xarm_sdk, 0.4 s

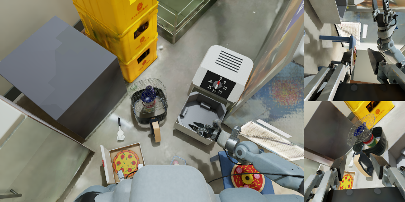R 380 -174 356, 53 74 -41, 44 -65 -62, 49. L 151 -31 303, 43 -89 -11, 10 -8 99, 30. Camera 74 31 1449, 37 2 -93, 2 -100 -1
right.set_servo_cartesian([379.7, -173.7, 355.6, -123.2, -42.1, -11.7])
right.set_gripper_position(415)
left.set_servo_cartesian([151.2, -31.2, 303.1, 96.3, 3.1, 26.2])
left.set_gripper_position(252)

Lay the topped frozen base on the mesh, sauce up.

right.set_servo_cartesian([358.2, -214.7, 371.6, -136.1, -45.9, 3.8])
right.set_gripper_position(419)
left.set_servo_cartesian([161.7, -85.8, 291.6, 93.6, 2.7, 14.6])
